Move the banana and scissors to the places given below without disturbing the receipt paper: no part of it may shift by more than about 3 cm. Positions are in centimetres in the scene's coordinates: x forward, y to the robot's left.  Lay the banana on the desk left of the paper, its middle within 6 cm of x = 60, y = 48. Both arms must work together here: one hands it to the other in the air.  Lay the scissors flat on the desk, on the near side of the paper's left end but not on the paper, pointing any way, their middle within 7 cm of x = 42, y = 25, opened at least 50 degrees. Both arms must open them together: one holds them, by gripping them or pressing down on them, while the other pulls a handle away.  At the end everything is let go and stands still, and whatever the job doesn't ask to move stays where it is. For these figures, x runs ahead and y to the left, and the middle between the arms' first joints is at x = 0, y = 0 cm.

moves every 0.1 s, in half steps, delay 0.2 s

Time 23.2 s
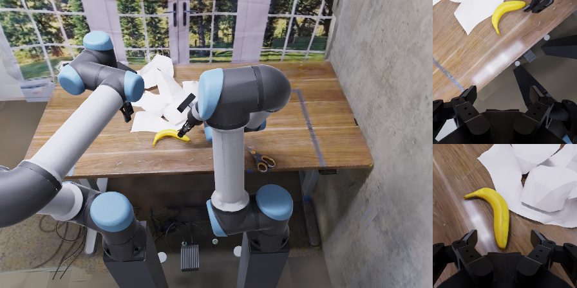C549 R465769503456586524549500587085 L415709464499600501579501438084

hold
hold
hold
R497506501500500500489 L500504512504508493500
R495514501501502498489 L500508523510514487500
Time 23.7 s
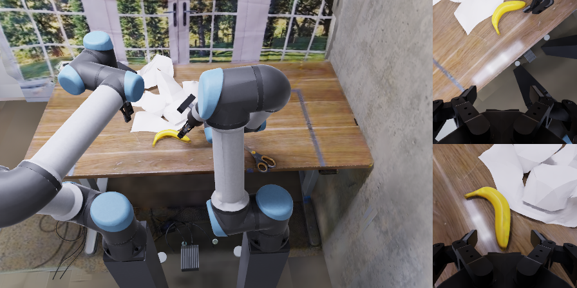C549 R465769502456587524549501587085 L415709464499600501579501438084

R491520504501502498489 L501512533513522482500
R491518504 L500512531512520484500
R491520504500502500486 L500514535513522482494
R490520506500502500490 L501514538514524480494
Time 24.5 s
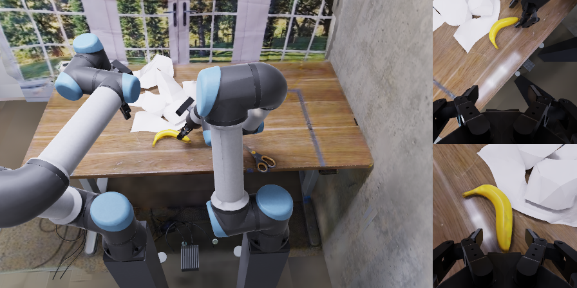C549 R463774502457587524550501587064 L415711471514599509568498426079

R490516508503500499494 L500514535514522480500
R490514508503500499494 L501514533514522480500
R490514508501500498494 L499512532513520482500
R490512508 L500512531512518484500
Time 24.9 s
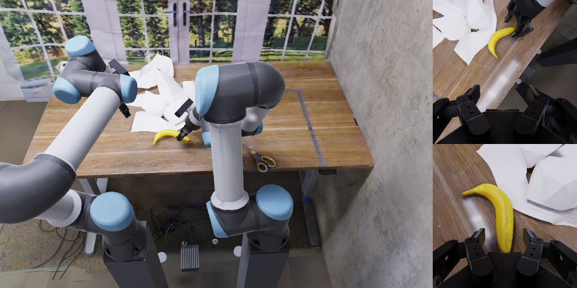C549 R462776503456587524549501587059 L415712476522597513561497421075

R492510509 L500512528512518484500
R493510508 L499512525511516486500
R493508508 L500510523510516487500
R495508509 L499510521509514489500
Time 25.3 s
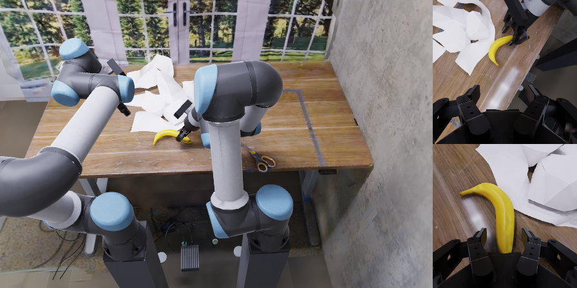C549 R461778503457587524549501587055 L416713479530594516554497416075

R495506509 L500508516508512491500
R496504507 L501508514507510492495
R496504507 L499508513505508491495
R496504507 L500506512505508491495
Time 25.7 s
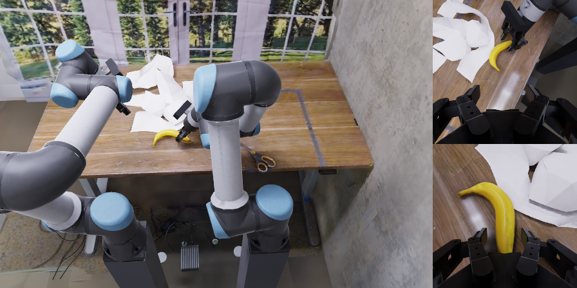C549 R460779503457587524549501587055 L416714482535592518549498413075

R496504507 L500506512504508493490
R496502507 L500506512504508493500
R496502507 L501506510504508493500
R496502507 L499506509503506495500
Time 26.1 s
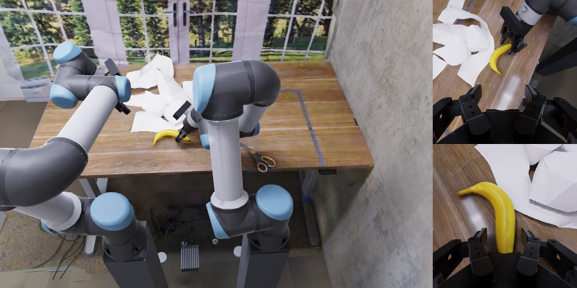C549 R460780504457587524549501587055 L416715483539590519546499411069

R496502507 L499504509503506495505
R497500505 L499504509503506495505
R499500506 L499504509503506495505
R499500506 L499504509503506495505
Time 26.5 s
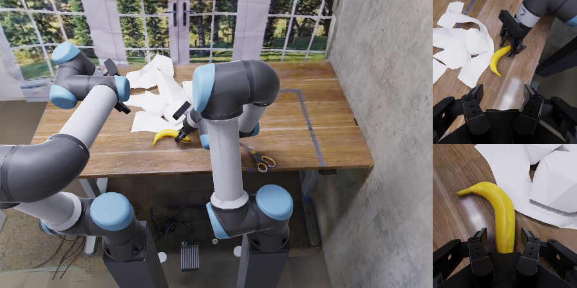C549 R460780504457587524549501587055 L416715484541589519544499410064

R499500506 L499502509505504496500
R497502505 L501502510505504496500
R497502505 L501502510505504496500
R498502503 L499504509503504495500
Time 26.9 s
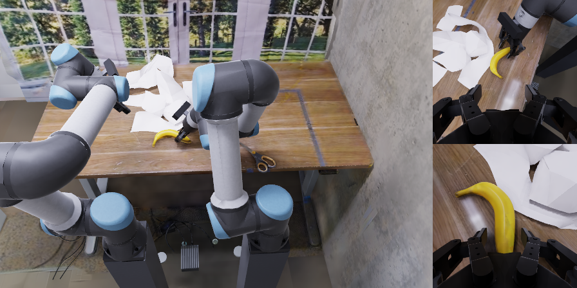C549 R459780504457587524549500587055 L416716485543588519542499409069

R498502503 L500504507503506495500
L500504504
L500502504
hold
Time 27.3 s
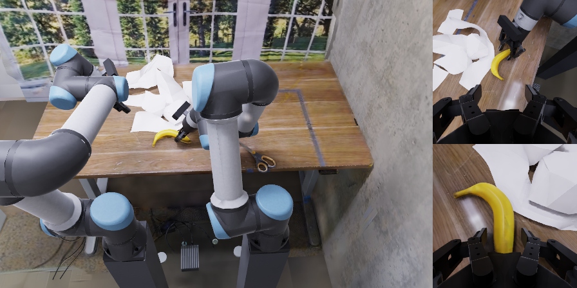C549 R459781505457587524550500587055 L416716486545587520540500408069

hold
hold
hold
hold
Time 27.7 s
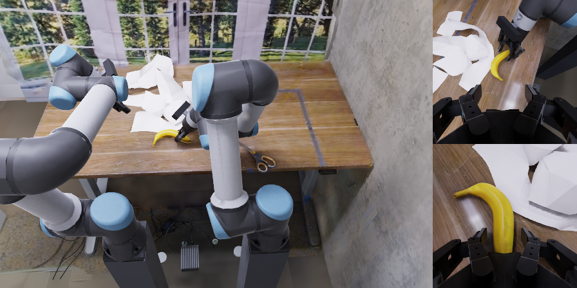C549 R459781505457587524550500587055 L416716486546587519539500408069

hold
hold
R501500498500500500460
R501500498500500500460
R501500498500500500460
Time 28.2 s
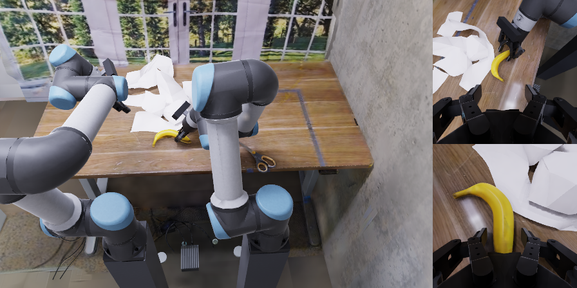C549 R459781505457587524550500587055 L416716487546586520539500408069

hold
R501500498500500500460
R500500500500500500469
R500500500500500500471
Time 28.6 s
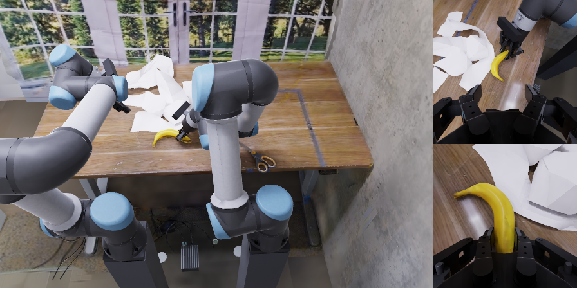C549 R459781505457587525550500587029 L416716487546586520539500408069

R500500500500500500471
R500500500500500500471
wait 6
R499472497
R499444497
R487410487
R477384477
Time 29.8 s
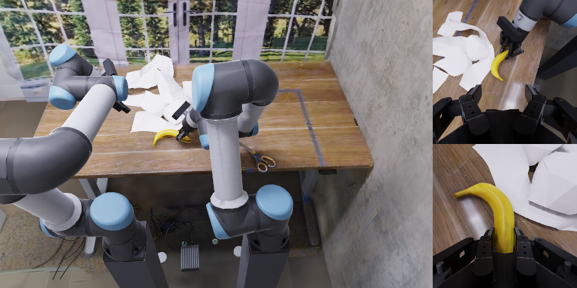C549 R459780505457587524550500587029 L416716487546587520539500408069

R460364465502498501490
R450352454
R443344447502496501490
R437340442502494501490
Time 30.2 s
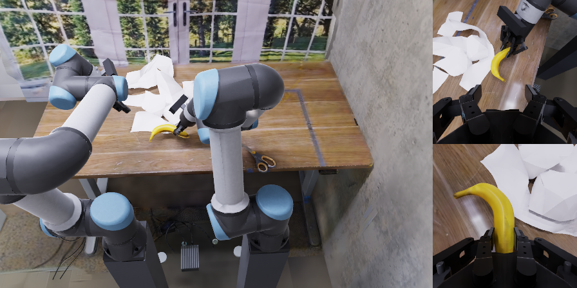C549 R456766501457587524549500587029 L416716487546587520539500408069

R450376454
R450376454
R449372453500496500490
R443360447500496500490
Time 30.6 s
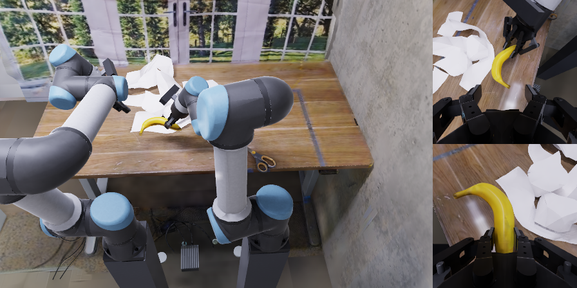C549 R449749495456587523547500588029 L416716487546587520539500408069

R439348443500494500490
R452380455
R467414469
R481448482
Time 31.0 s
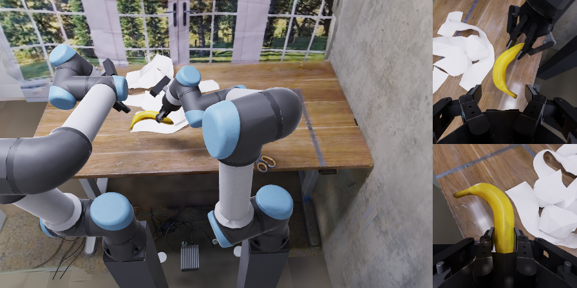C549 R443734489456587522546500589029 L416716487546587520539500408069

R489472491
R495486497
R499496502
R501504505
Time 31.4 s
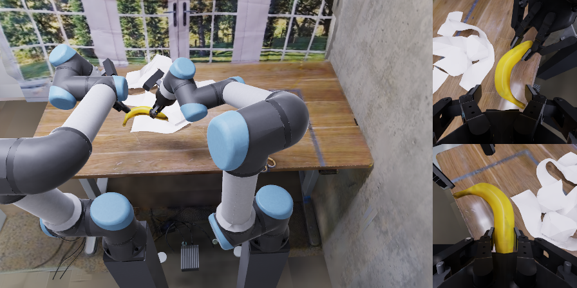C549 R440727486456587522545500589029 L416716487546587520539500408069

R502508504
R504510505
R502510504
R503510502
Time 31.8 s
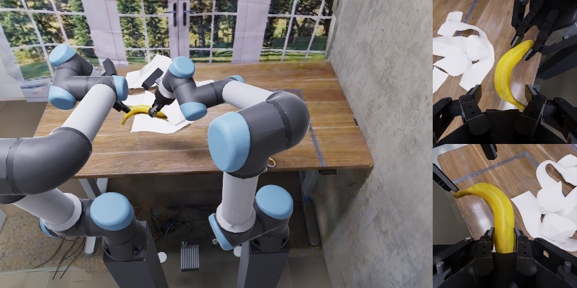C549 R440726486455587522545500589029 L416716487546587520539500408069

R502508501
R500506500
hold
hold
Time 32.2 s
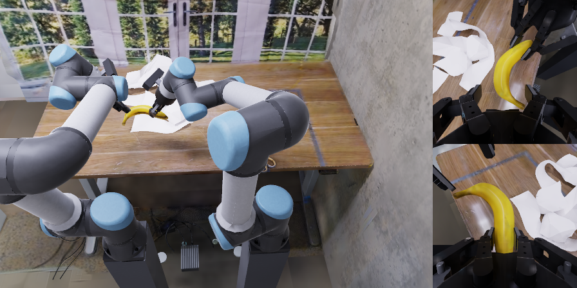C549 R440727487456587522545500589029 L416716487546587520539500408069

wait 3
L503510502
L509518505
L510522506500498500500
L511524509500498500494
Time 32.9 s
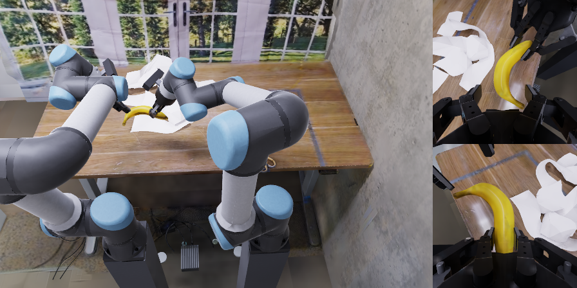C549 R440727487456587522545500589029 L416717487546587520539500408069

L511526509500498500494
L511526509500498500494
L511524509
L509522508
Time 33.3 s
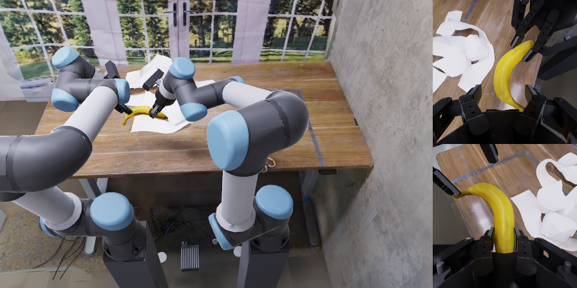C549 R440727487456587522545500589029 L417719487546586520539500408064

L509520508
L508518507
L508518507
L506516506
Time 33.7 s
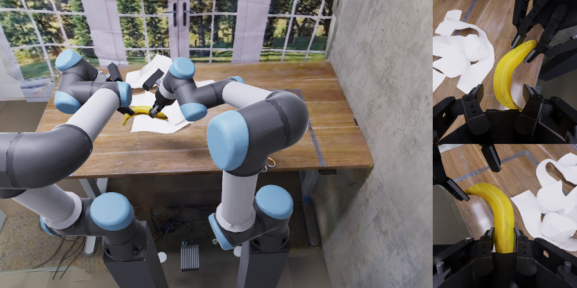C549 R440727487456587522545500589029 L418722488546586520540500408064

L506514506499498502500
L504512505
L503512507499498502494
L503512507500498500494
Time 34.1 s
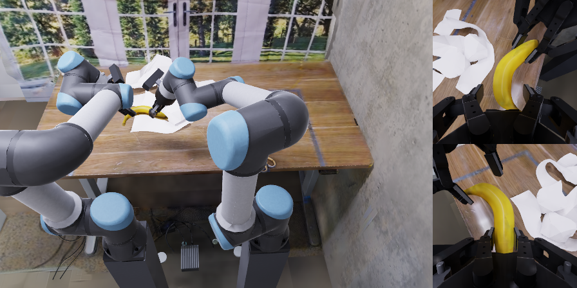C549 R440727487456587522545500589029 L419723489546586520540500408064

L504510505500498500494
L504510505
L502510504
L502510504
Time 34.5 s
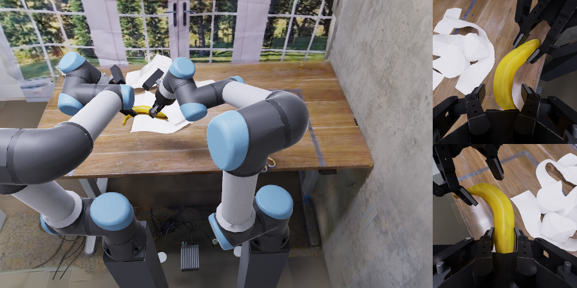C549 R440727487456587522545500589029 L420724489546586520540500409058

L502508504
L502508504
L502508504
L502508504
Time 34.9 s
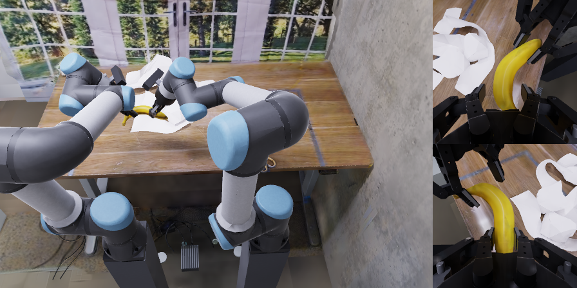C549 R440727487456587522545500589029 L420725489546586520541500409058

L504510505
L504510505
L502508504
L501506503
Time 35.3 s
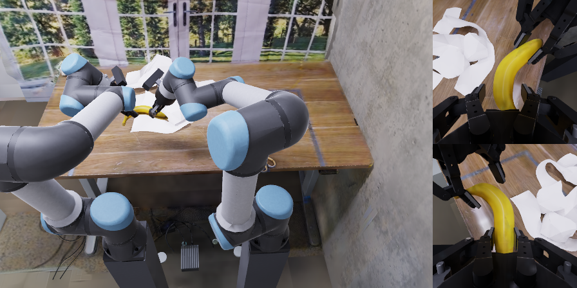C549 R440727487456587522545500589029 L421726490546586520541500409058

L501504503
L499504502500498500460
L499502502500498500460
L499502502500498500460
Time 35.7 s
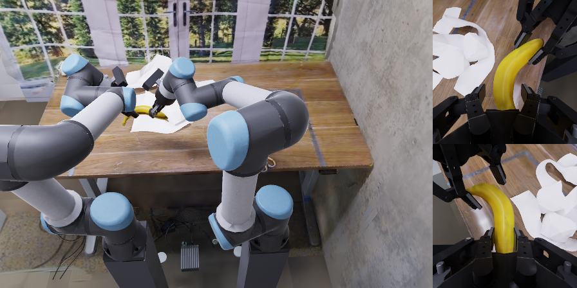C549 R440727487456587522545500589029 L421727490546586520541500409058

hold
L500500500500500500460
L499500502502500501466
L499500502501500503466
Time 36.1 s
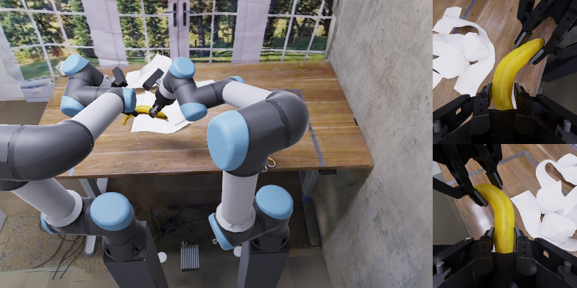C549 R440727487456587522545500589029 L421727490546586521541500409034

L499500502501500503466
hold
hold
hold
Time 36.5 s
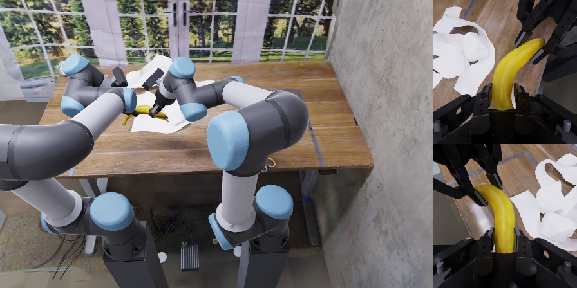C549 R440727487456587522545500589029 L421727490546587521541500409033

hold
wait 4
R499500497499500502533
R499500497499500502533
R499500497499500502533
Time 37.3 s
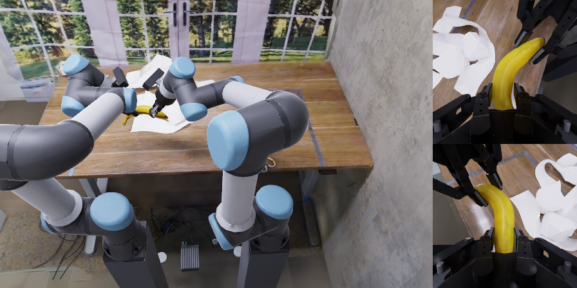C549 R440727487456587522545500589029 L421727490545587521541500409033

R499500497499500502533
R499500497500500500530
R501502498500500500515
hold
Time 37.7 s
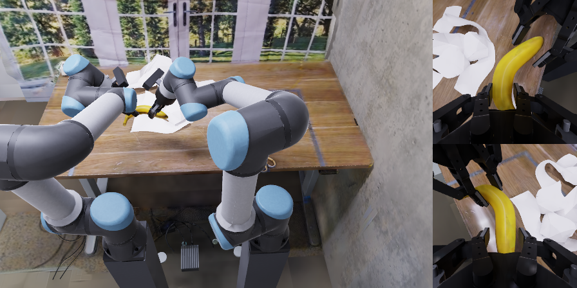C549 R440727487455587522545500589062 L421727490545587521541500409032

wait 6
R518470492
R535440484
R571416479
R599400478
R585418483
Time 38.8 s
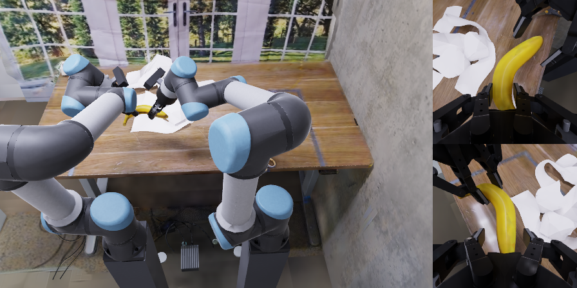C549 R443723486456587522545500589062 L421727490545587521541501409032

R563442488
R537466492
R518482497
R508490498
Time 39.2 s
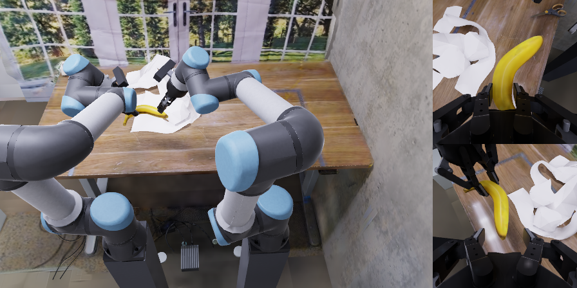C549 R453714484456587522545500589062 L421727490545587521541501409032

R503496499
hold
hold
R495500501
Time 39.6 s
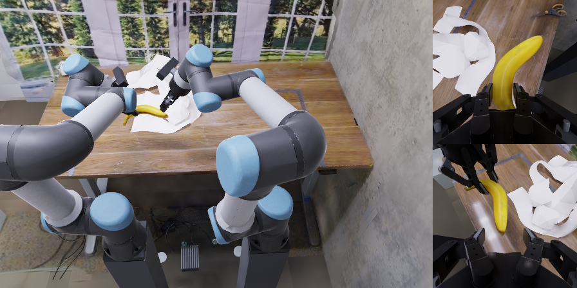C549 R454713483455587522545500589062 L421727490545587521541500409032

R496502502
R496502502
hold
hold
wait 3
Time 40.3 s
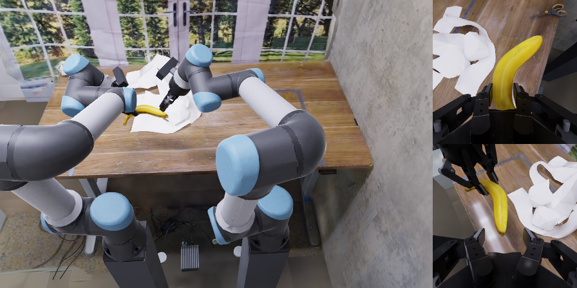C549 R454713484455587522545500589062 L421727490545587521541500409032

L493502508
L473510533500496500490
L441522567500492500490
L401540608500488500490
L352564643500482500490
L305594663500478500490
L335582632500482500490
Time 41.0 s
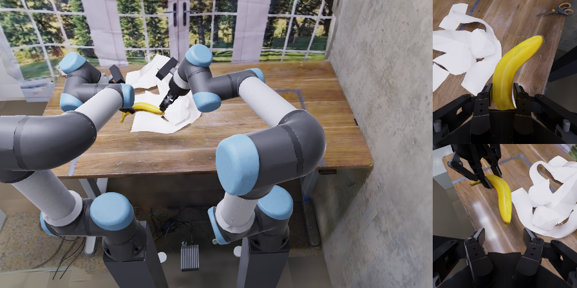C549 R454713484455587522545500589062 L413730499544587522545500410032

L304610630500480500490
L274636622500480500490
L315614592500484500490
L289638584500482500490
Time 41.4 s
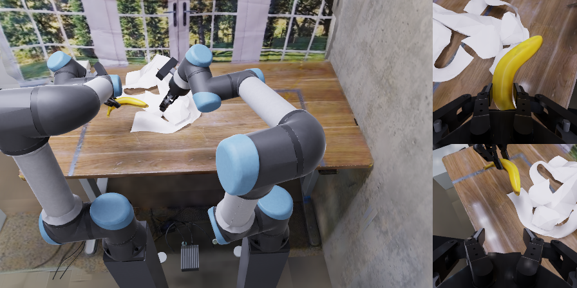C549 R454713484455587522545500589062 L390741516542587526552500415032

L277654565500482500490
L324626546500486500490
L320634533501486498490
L337626520501486498490
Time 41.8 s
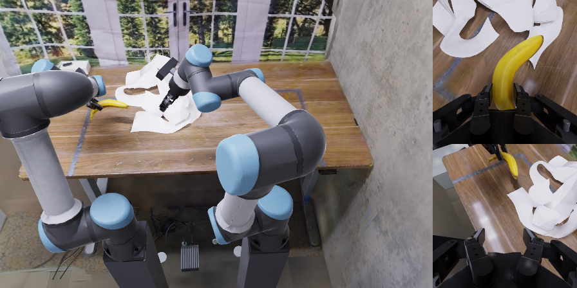C549 R454713484455587522545500589062 L365757527540587529558500419032

L366606511501488498490
L405578507500492500490
L442550503
L469528500
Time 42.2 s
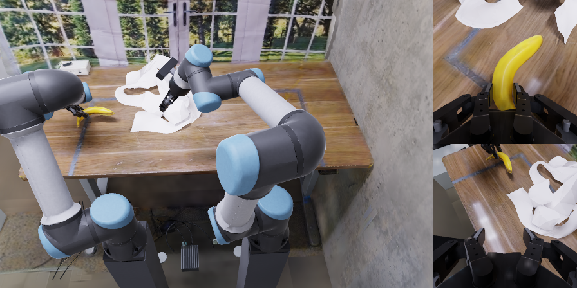C549 R454713484455587522545500589062 L347771529539587531563500422032

L486516501
L493510500
L497506501
hold
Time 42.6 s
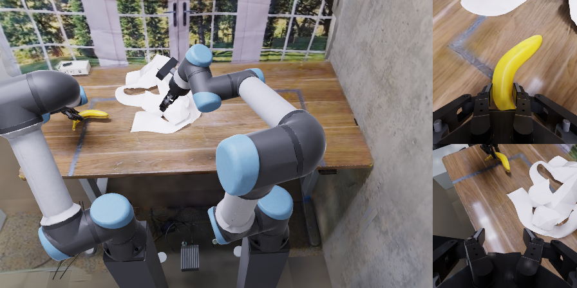C549 R454713484455587522545500589062 L343774529538587532563500423032

hold
hold
hold
hold
